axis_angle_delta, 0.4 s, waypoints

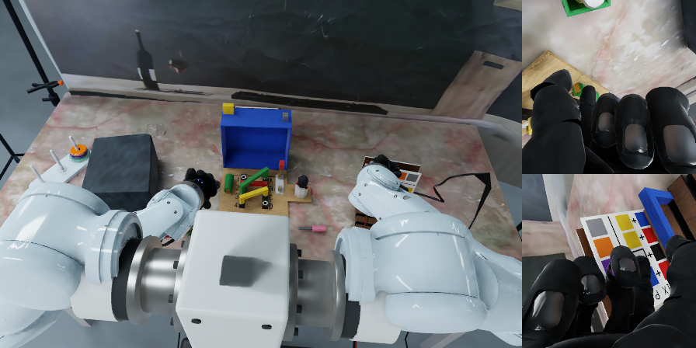R 441 -370 106, -7 -50 -86, -99 13 0, 22, tips -28 -126 201, -4 -157 188, -7 -127 124, 12 -123 117, 18 -112 91. L 391 131 79, 14 -22 -96, 99 6 13, 22, tips -6 131 209, 9 151 197, 4 121 123, 13 120 110, 28 119 94. Camera -191 -32 915, 64 2 -77, 7 -100 3

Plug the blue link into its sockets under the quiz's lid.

right position: -0.2 -1.0 -4.1; rotation: 0.62 -0.29 0.73 0.1; gripper: 2.5; thumb: 0.0 0.0 0.0; index: 0.0 0.0 0.0; middle: 0.0 0.0 0.0
left position: 0.0 0.0 0.0; rotation: 0.83 0.37 0.42 0.1; gripper: 2.5; thumb: 0.1 0.0 0.0; index: 0.0 -0.1 0.0; ring: 0.0 0.0 0.0
